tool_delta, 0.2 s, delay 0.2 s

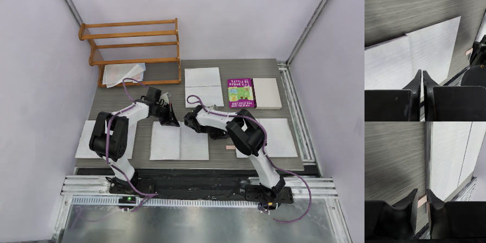R 178 914 408, 69 67 27, 69 -72 0, 12. L -65 887 465, 64 75 17, 76 -65 0, 0. Camera 949, -4 88 47, 100 5 0

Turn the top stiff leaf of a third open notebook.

R493490525499500500499 L500500500500500500500
